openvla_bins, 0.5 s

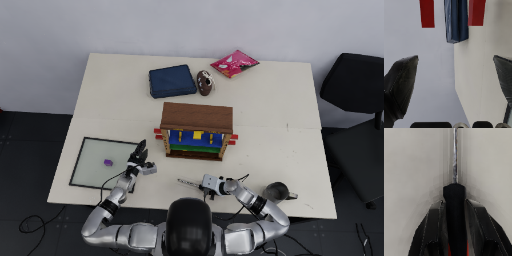R 53 250 1071, -66 14 74, 24 -89 39, 21. L -191 76 1040, 33 -79 52, -5 53 84, 73. Camera 1096, 2 -42 -91

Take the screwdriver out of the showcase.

129 128 128 128 129 128 111 133 125 127 131 125 122 105
